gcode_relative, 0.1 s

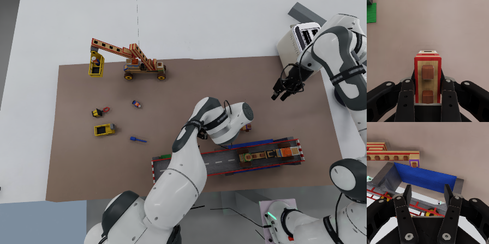R 589 -322 199, -50 30 -81, 2 -93 -36, 56. L 490 67 63, 1 50 -87, 100 -1 1, 32. Camera 324 140 934, 23 -2 -97, -5 -100 1

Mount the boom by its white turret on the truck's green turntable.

T1 G91 G1 X0.0 Y0.0 Z0.0 A0.0 B0.0 C0.0 S56.4
T2 G91 G1 X-5.6 Y-5.3 Z14.2 A-3.5 B-0.1 C0.1 S0.0
